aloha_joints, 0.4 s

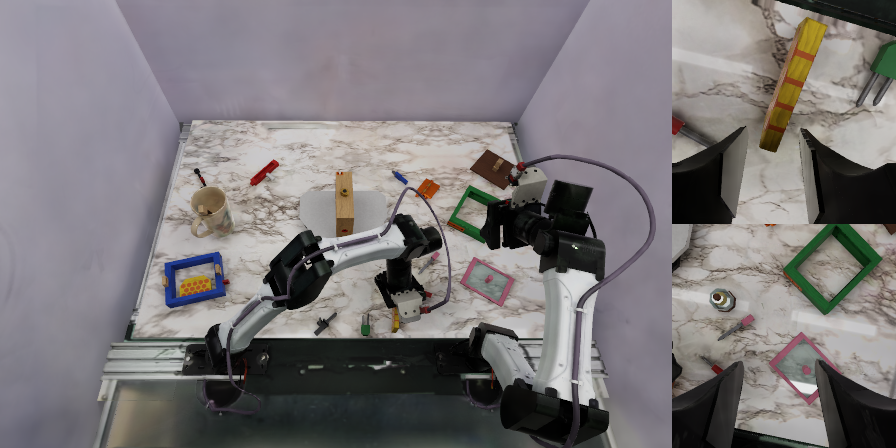R joints -16 52 64 -58 -20 -20, 234 -316 241, 73 16 -67, 23 -97 1, 59. L joints -65 135 115 -77 29 102, 142 -112 35, -47 -11 -87, -25 97 1, 41. Camera -162 46 951, 50 -1 -87, -1 -100 1
[-1.131, 2.356, 2.016, -1.343, 0.503, 1.778, 0.51, -0.271, 0.902, 1.125, -1.005, -0.354, -0.349, 0.72]

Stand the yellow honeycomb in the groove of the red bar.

[-1.147, 2.326, 1.973, -1.311, 0.508, 1.756, 0.50, -0.271, 0.902, 1.125, -1.005, -0.354, -0.349, 0.73]
